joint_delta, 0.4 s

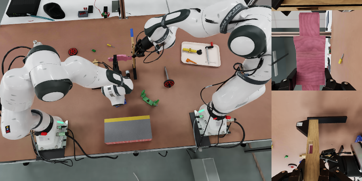R joints 17 12 28 -128 67 154 75, 411 -48 184, -1 66 -75, -100 -2 0, 31. L joints -79 36 6 -126 105 98 -74, 420 81 138, 100 1 0, 0 0 -100, 55. Camera -264 -18 1050, 42 -2 -91, -8 -100 -1

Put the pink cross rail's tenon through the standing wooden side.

R500500500500500500500469 L500496500499500502501460
